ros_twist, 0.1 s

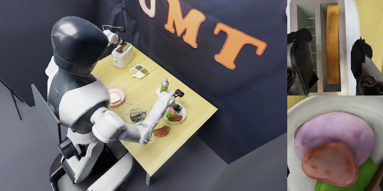R 582 -241 53, 52 -7 -85, -1 -100 7, 96. L 646 493 231, 68 18 -71, 26 -97 0, 35. Camera -118 -613 1256, 39 43 -81, 74 -67 0

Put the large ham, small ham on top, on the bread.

right_twist: {linear: {x: 0.033, y: 0.008, z: -0.059}, angular: {x: 0.25, y: 0.18, z: 0.10}}
right_gripper: {position: 0.107}
left_twist: {linear: {x: 0.000, y: 0.000, z: 0.000}, angular: {x: 0.00, y: 0.00, z: 0.00}}
left_gripper: {position: 0.035}
